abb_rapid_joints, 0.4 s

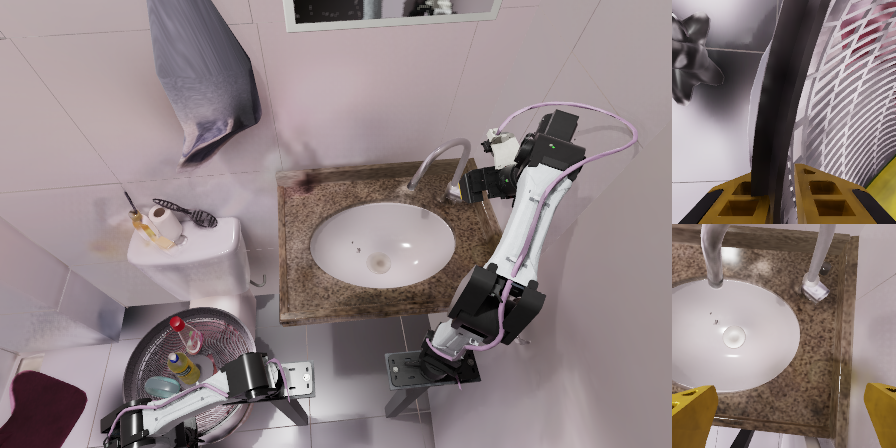R joints -34 86 99 -78 -20 -36, 300 -321 299, 52 7 -85, 12 -99 0, 87. L joints 105 196 96 18 11 8, -55 517 -426, 15 20 -97, 98 10 17, 8. Camera -171 36 930, 54 -3 -84, -8 -100 -1
T_ROB_R: MoveAbsJ [-33.6,85.7,99.1,-78.1,-19.8,-35.6], vmax, fine, tool0;
T_ROB_R: g_MoveTo 87.3;
T_ROB_L: MoveAbsJ [105.1,195.8,96.5,17.9,11.4,7.6], vmax, fine, tool0;
T_ROB_L: g_MoveTo 8.0;

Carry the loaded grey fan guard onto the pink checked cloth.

T_ROB_R: g_MoveTo 88.4;
T_ROB_L: MoveAbsJ [105.2,197.6,94.6,18.8,12.8,7.0], vmax, fine, tool0;
T_ROB_L: g_MoveTo 0.0;
